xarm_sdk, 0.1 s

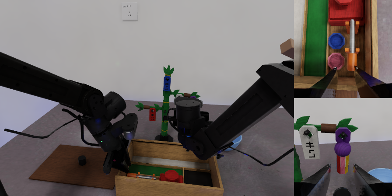R 449 -75 166, 99 -10 -11, -10 -100 -1, 32. L 253 110 78, 11 -42 -90, -99 -7 -9, 23. Camera -195 -17 478, 92 14 -38, 15 -99 0
right.set_servo_cartesian([449.3, -74.9, 165.6, -173.2, -83.8, -12.4])
right.set_gripper_position(304)
left.set_servo_cartesian([253.1, 109.9, 77.8, -174.1, -25.2, -88.7])
left.set_gripper_position(220)

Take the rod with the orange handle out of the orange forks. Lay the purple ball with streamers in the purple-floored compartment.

right.set_servo_cartesian([449.3, -75.1, 163.7, -174.9, -83.7, -10.9])
left.set_servo_cartesian([255.9, 109.3, 81.0, -171.1, -27.7, -94.3])
left.set_gripper_position(207)
